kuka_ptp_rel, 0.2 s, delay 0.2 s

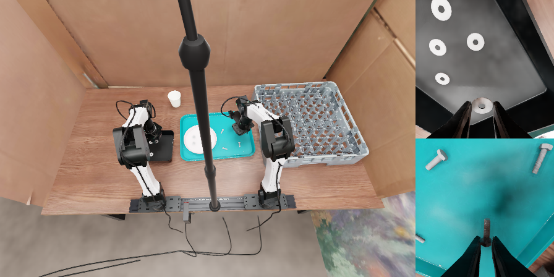R joints 12 111 78 -55 -5 -18, 363 -159 54, 6 9 -99, 51 -86 -5, 10. L joints 7 107 76 -62 1 -44, 322 293 69, -5 -4 -100, 79 -62 -1, 20. Camera -187 10 989, 49 0 -87, -2 -100 -2

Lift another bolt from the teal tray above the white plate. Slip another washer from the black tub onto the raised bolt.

R: PTP_REL {A1 0.57, A2 -4.06, A3 -5.36, A4 4.80, A5 -3.09, A6 0.15}
R: GRIP(0.0)
L: PTP_REL {A1 -2.64, A2 0.86, A3 2.92, A4 -3.72, A5 3.19, A6 -3.31}
L: GRIP(9.4)
